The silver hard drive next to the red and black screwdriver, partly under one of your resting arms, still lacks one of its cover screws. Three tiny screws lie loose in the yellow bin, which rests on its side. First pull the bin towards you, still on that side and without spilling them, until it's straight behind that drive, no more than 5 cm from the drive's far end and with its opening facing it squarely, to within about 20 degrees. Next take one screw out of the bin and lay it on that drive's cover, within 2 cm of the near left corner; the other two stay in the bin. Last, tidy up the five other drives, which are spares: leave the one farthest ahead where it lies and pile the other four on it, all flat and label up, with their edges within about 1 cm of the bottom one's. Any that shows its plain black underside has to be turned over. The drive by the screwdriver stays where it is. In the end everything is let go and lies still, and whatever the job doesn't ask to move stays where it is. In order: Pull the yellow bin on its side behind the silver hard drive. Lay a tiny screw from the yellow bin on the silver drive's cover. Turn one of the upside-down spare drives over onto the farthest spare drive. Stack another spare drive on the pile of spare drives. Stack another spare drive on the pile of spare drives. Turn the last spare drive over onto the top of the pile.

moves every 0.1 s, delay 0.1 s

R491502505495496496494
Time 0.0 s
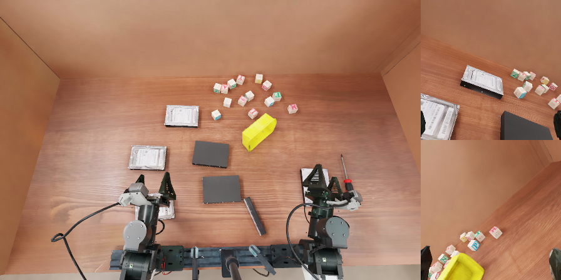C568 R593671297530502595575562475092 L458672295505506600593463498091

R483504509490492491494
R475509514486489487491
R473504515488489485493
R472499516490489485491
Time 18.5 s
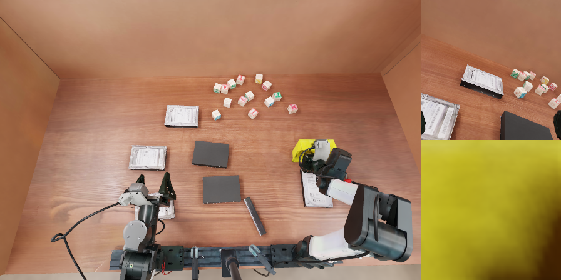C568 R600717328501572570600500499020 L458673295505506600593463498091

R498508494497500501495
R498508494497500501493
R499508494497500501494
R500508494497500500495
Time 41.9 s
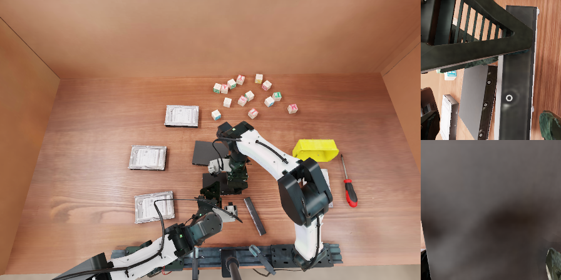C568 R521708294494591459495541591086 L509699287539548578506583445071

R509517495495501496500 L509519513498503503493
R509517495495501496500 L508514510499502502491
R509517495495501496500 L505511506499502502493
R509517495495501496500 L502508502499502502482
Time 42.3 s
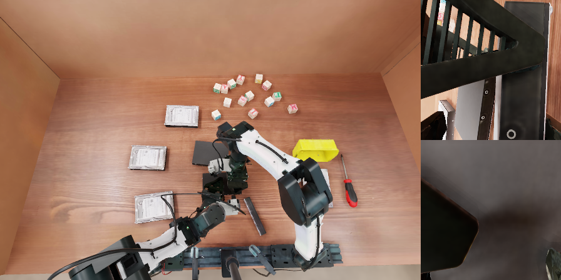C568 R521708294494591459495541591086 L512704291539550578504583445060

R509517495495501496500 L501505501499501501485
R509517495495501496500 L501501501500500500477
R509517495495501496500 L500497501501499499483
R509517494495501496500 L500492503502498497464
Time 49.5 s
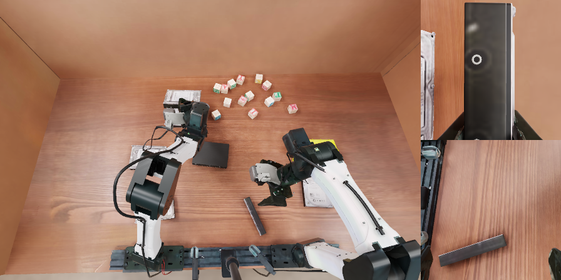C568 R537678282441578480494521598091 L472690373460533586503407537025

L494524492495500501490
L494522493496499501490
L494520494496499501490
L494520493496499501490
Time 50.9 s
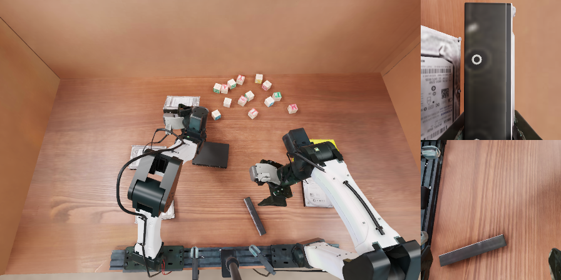C568 R537679282441578480494521598091 L471697371459537584503409542025

L496499504501496500490
L498494505502497500490
L499492506502498500490
L500491506502498500490
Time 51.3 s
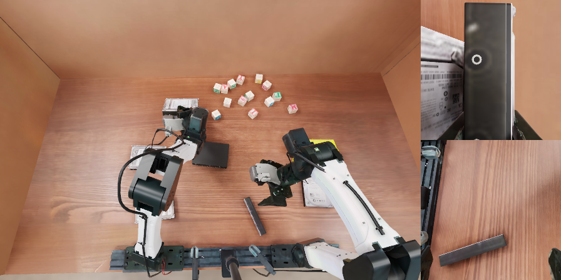C568 R537679282441578480494521598091 L470699370457538582502410543025

L500492506
L500491506503498500490
L500492505
L500495503
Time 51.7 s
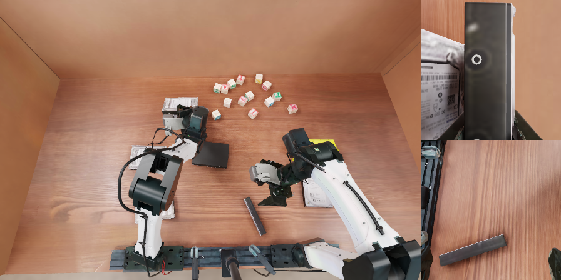C568 R537679282441578480494521598091 L469698371456537582502409542025

L501498501
hold
hold
hold
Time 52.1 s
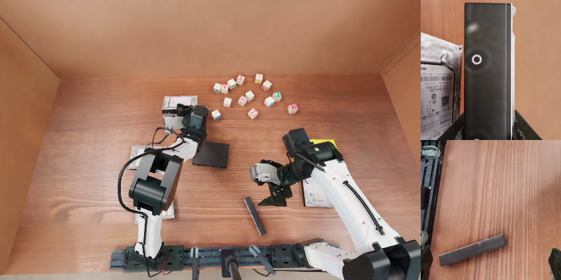C568 R537679282441578480494521598091 L469697371455537582502409542025

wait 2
R487503496506498505500 L503505499497502500490
R474505493511496509500 L504511496494503499490
R462506488514495512494 L504514495493504499490
R457504484512495513494 L504513495493504499490
R468503485505498510500 L504510496495503499490
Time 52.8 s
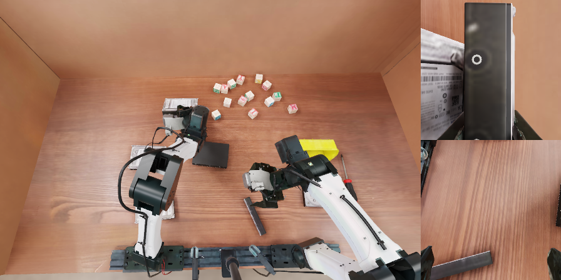C568 R529681282436576490487502599087 L469699370456540580502411546025

R469505485505499508500 L503511496495502499490
R465508488509499508500 L502511496496502499490
R474507488506499506500 L502511496496502499490
R476509489505501504493 L503518493493503501514
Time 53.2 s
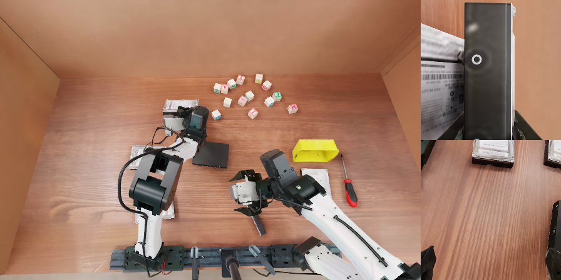C568 R516683277427569497482485597086 L470701370457542580502412548025

R470511492510500506493 L503524491490504502511
R475509491508500504500 L502525490490505502510
R477517491506501501491 L503527489487506504508
R473520494508502501491 L503531487485508506508
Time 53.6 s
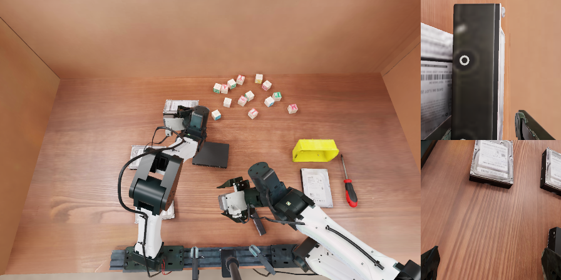C568 R507685275423563502481473595077 L470701370457543579503413549038

R475522494507502500500 L504530487485509506500
R475526493508502499500 L504528488485510507506
R470523494512502501500 L504529487484511508506
R477519496510502500500 L504527488486510507500
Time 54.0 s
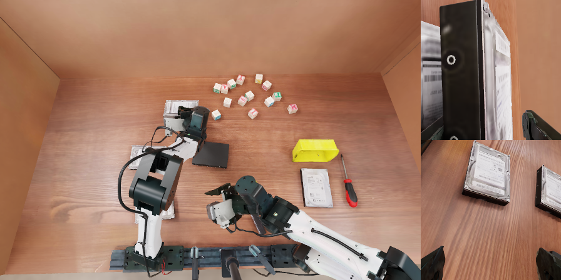C568 R497688272418557508481460589071 L470704369458547578508417555048

R477522496512503499500 L503530478487508506500
R471520497516503501500 L503534467487506505500
R477519497513503499500 L502535465487505505500
R478519499514504499500 L500530462488504505500
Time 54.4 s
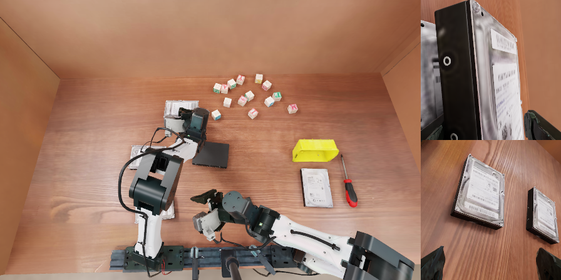C568 R486692269415550514482446582071 L470705367459548577512419557049

R471511501518504502500 L499530458487504504500
R472511500517503501500 L499529459487504504500
R476510502518504501500 L498523456488504504500
R475501505522504505500 L497517451489504504500
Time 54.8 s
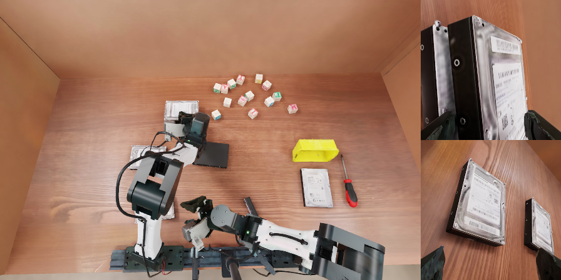C568 R477696266413545521484434574071 L470705362458548577513419557049

R481499505517503503500 L492506449488505498506
R490502506511503499500 L488495453487505491506
R494497507507503500500 L491495465489505490500
R493495505505502501500 L491503462489505488507
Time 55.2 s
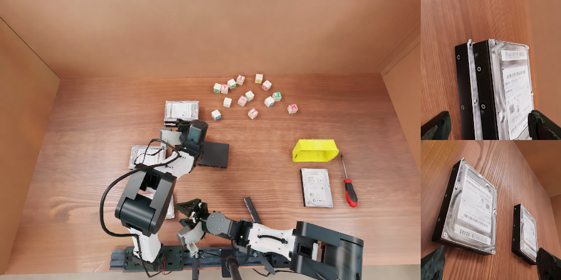C568 R474697266413539528487425564071 L468700352461552576512421561055

R492495504504501501500 L490520450484507489507
R492495503504501502500 L490527444482507489500
R494496502503501502500 L491523444483508488506
R497499501 L491523443483508487506
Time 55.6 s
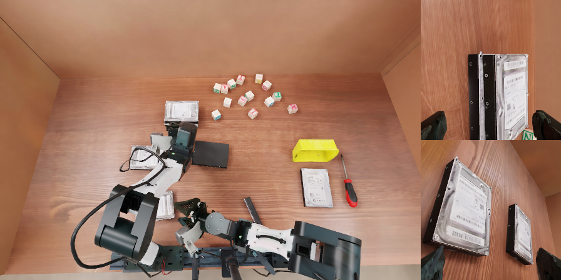C568 R472696267412537531489422562071 L464695343468560573505424565062

L492525443483508487500
L493526442483508487507
L494528440482509487507
L495529441482509487500
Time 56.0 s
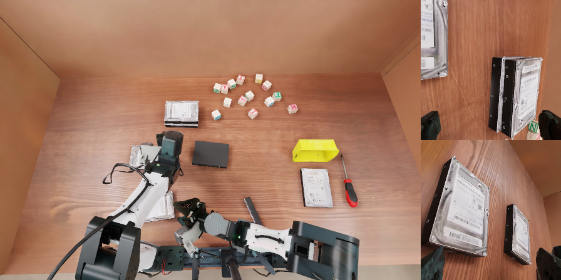C568 R472696267413537532489422561071 L459694330477569569499429570071

L497529441482509487506
L498529439481510486506
L499529441482510487500
L500528442483511486506
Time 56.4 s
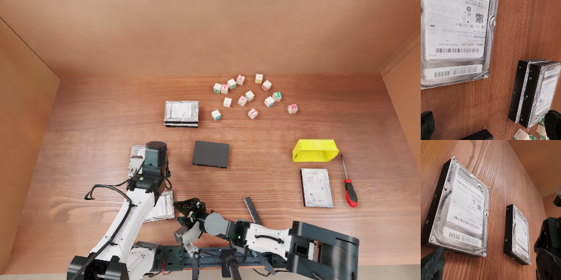C568 R472696267412537532489422561071 L453694316488577562491437577078

L501529440483511485506
L503529443483511486500
L505526444484512485508
L504524442484512483508
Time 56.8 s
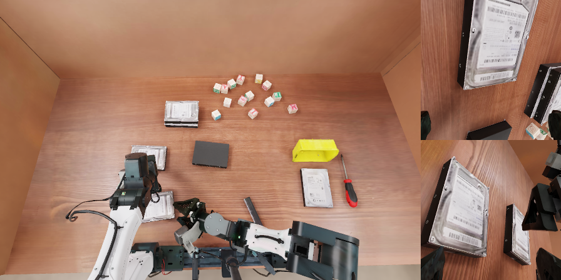C568 R472696267412537532489422561071 L448694305496583556487444582085

L506523448486512484500
L509523450487513484500
L510525447487513483500
L511523450488512483500
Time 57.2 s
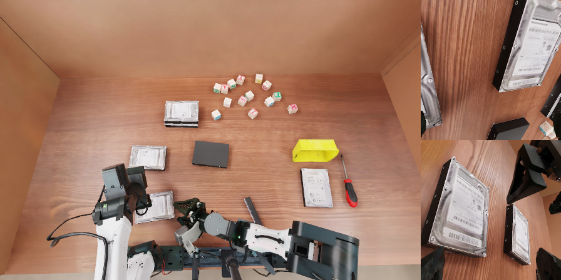C568 R472696267412537532489422561071 L442695292505589546483455588090

L512523454489512483500
L513524457489512482500
L513523461490512483500
L515519467492512484500
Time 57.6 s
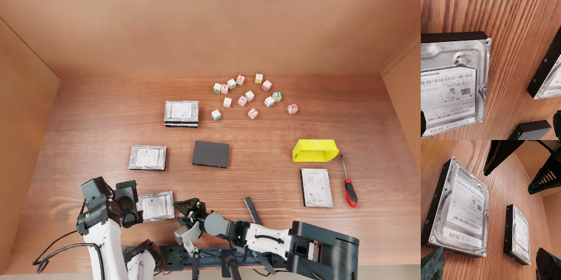C568 R472696267412537532489422561071 L438699279515592535481468593090

L518514477495510486500
L516513482497509487500
L515512484497507488500
L515512484497505488500
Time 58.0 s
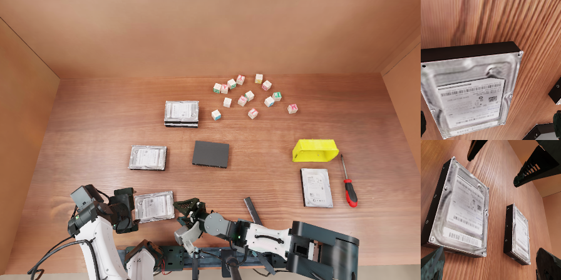C568 R472696267412537532489422561071 L437702274521593529484474595090

L516510486497505489500
L516510486497504488500
L516510486497504488500
L515509486497503489500
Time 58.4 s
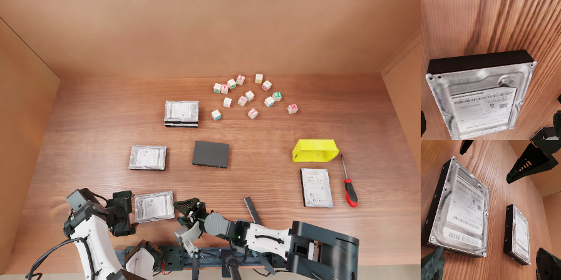C568 R472696267412537532489422561071 L435704271524593526485477596090

L516507488498503489500
L517506490498503490500
L518505492498503490500
L518504493499502491500
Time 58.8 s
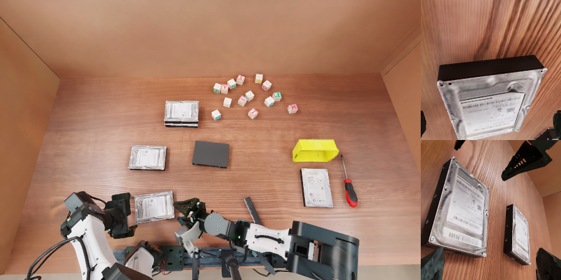C568 R472696267412537532489422561071 L434705270526593525486478597090

L518504493499502491500
L519504493499502491500
L516504495499501492500
L514505496499501493500
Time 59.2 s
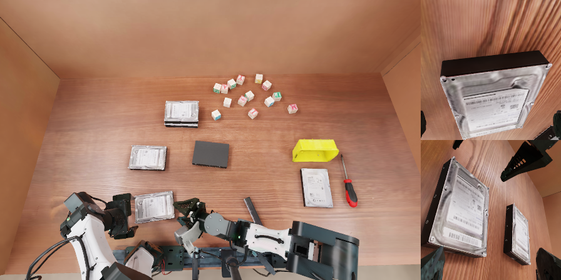C568 R472696267412537532489422561071 L436705269528593524487479597090

L511505496499500494500
L509504496499500496500
L505502497
L502501499
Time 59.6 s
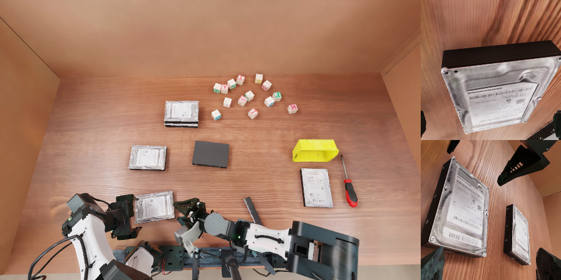C568 R472696267412537532489422561071 L439706268533591523486480597090

hold
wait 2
L501510500
L502520501500501500500
L502521504
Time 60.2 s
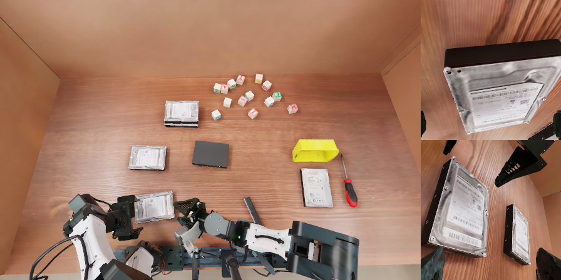C568 R472696267412537532489422561071 L439708268534591523486481597090

L501516508
L497509515500500501500
L494505519
L495506512498498502500
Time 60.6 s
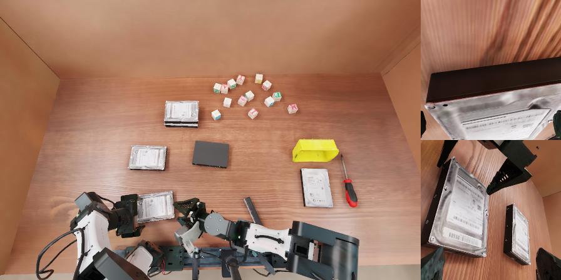C568 R472696267412537532489422561071 L439714270535591522488481597090

L494508507497498503500
L493512497494497504500
L493516488491497504500
L493514486492497505500
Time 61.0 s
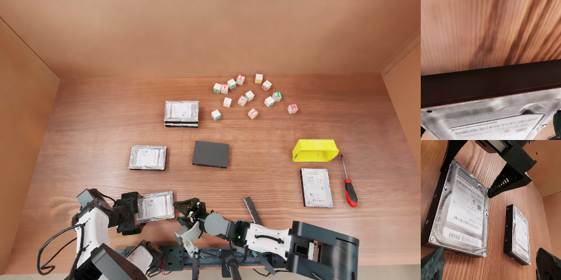C568 R472696267412537532489422561071 L439714272535591522487481597090

L492512484492498507500
L492512483492499507495
L492512482491499507495
L492511482490499507494
L492511483490499506495
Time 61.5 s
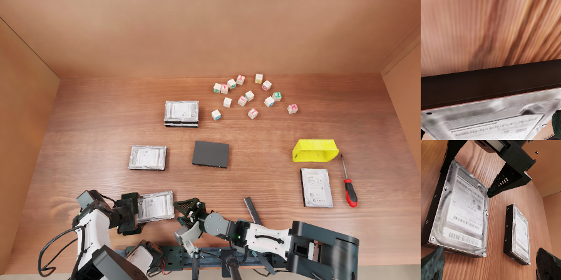C568 R472696267412537532489422561071 L439714272534591524487479597088

L490510485486498506494
L487508487482498506507
L486505490478498505500
L485502493476498506500
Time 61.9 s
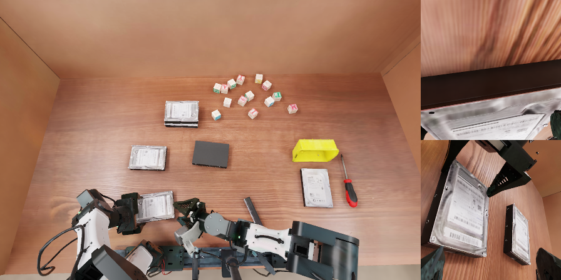C568 R472696267412537532489422561071 L439713272536591519487485598086

L485502494476498507500
L485503494476498507500
L486503495476498507500
L486503497476498507500
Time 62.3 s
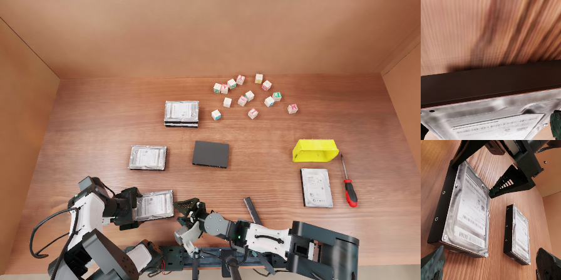C568 R472696267412537532489422561071 L439711273539592505487500599086

R498502500 L486503499477498507500
R495504499 L486503502479499507500
R492506498 L486503504480499506500
R491504498501500500500 L487503505482499506500
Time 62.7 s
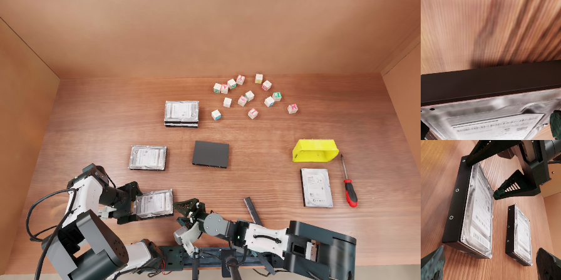C568 R471697267412537531488422561071 L439709275541590486488521597085

R493501500 L487505504486499507500
R494501501 L488505504488499507500
R494501502 L489505506488499506500
R493503501 L489505507488499506500
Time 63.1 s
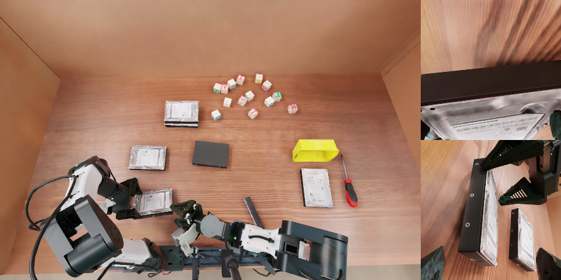C568 R469698266412537530488422561071 L439708276543587477488531594085

R495502502 L489506506491500506500
R495502501 L491506504488499504500
R494501501501501501500 L493507502485499502500
R495501501 L493508502487500503500
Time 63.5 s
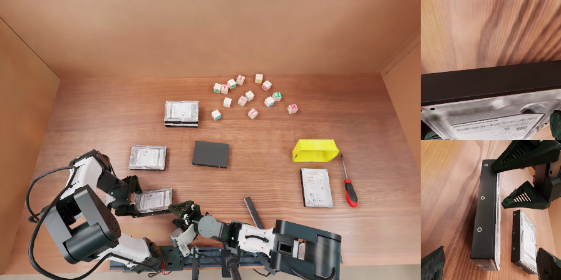C568 R467700266412537530488421561071 L438707277545584469488540591085

R497500502 L493509500492500505500
R499499502 L493510499494501506507
R499498503 L494510498494501506500
R499498502 L494510498494501506500
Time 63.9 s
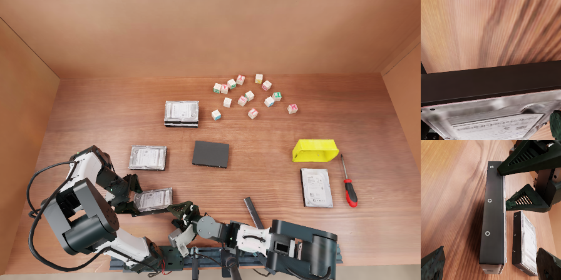C568 R467700265412537530488421560071 L438707277546582466489544589085

R499498502 L493510499495501506500
R499498502 L493510498495500505500
L494510498494500505500
L494510498494501505500
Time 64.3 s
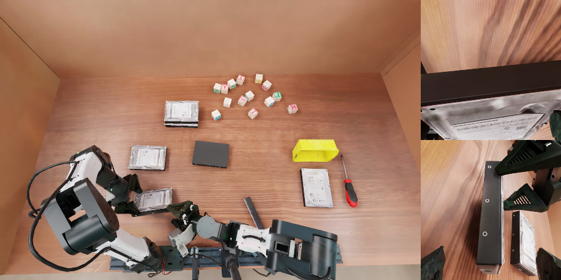C568 R466700266412536531489421560071 L438707277546582465489544589085

L493510499495500506500
L493511499495501505500
R490505505498500500500 L494510498494501505500
R481510511496500500500 L494510498494501505500
R473514514497500499500 L493511499495500506500
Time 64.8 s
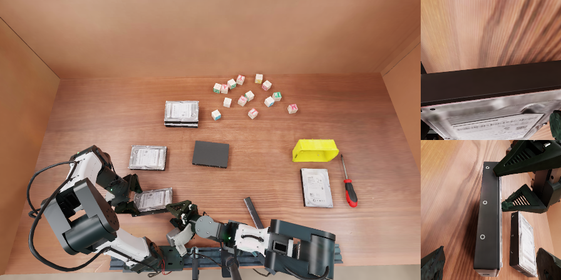C568 R464700267412536532489421560071 L438707277546582465489544589085

R471516514497500499500 L493510499495500506500
R470516513497499499494 L494510498494501505500
R471517513497499499494 L494510498494501505500
R481513509498499499490 L493510498495500505500
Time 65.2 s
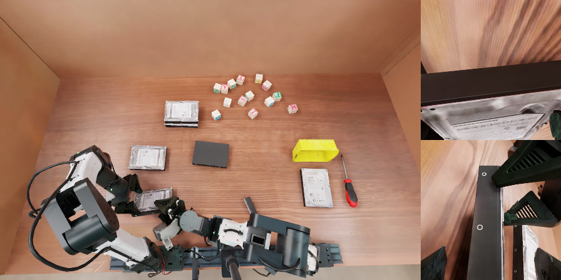C568 R453704271412536532490421560067 L438707277546582465489544589085

R490509506498499499493 L493510498495500506500
R497506503498499499483 L494510498494501505500
R499505503498499499485 L494510498494501505500
R502506502498499499477 L493510498495500505500
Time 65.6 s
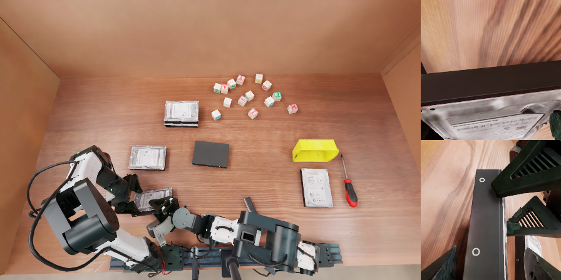C568 R448706272412536532490421560045 L438707277546582465489544589085

R504505501498499499483 L493511499495500506500
R505505501498499498464 L494510498495501505500
R506505500497499498465 L494510497494501505500
R507504500497499499465 L496504498498500504514
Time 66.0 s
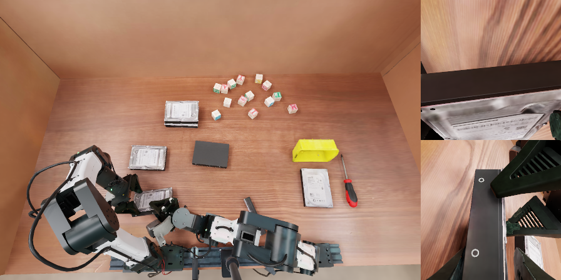C568 R448706272412536532490421560036 L438707277546582465488544589085

R508504499497499499490 L499498499503499503506
R509504499497499498490 L497486508509500504505
R509504498497498498470 L496473516514500505500
R508503498497498498475 L495473517513500505500
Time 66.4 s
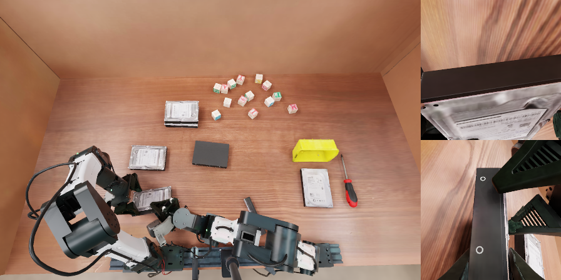C568 R449706272412536533490421560026 L438705278545584469487541590090

R502479501500499504475 L493468525517501505500
R495454504502499509475 L493464531519501505500
R509450508503500508490 L487469537518501504490
R522447511505500508490 L481477540515501504490
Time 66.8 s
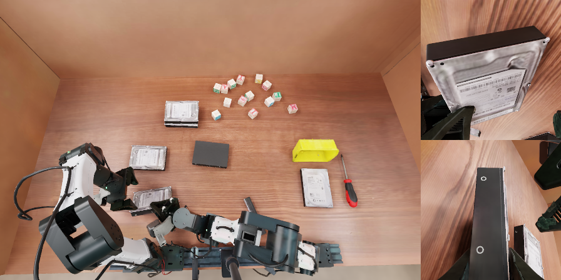C568 R449705272413537533489421560026 L436695285541590483485525596086

R521449511505500508490 L484487529510501502495
R521449518506501509490 L492492532508502502489
R521450522507500509490 L498493539508502503489
R525451524508500508490 L499491547509501504494
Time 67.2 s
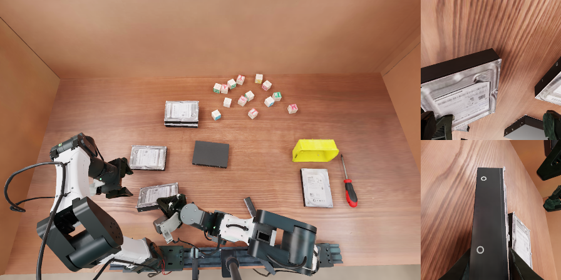C568 R456701276414536535491420560026 L433692293540591490486517598073

R526451528509500509490 L503492551510500505488
R526452528509500509490 L505494552511499505489
R524455526509499508490 L506494549510499504495
R524456526510499508490 L508495548509498504489
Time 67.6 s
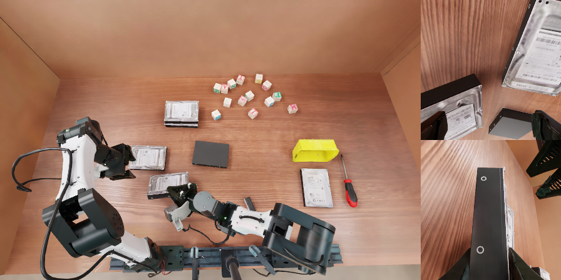C568 R465696286415535540493418557026 L435691306536593498489507599060

R524456527510498508490 L508496550509498505489
R524458525510498508490 L509496548509498505494
R524459526511498507490 L509497549509498505488
R524460526511497507490 L509498549510498506489
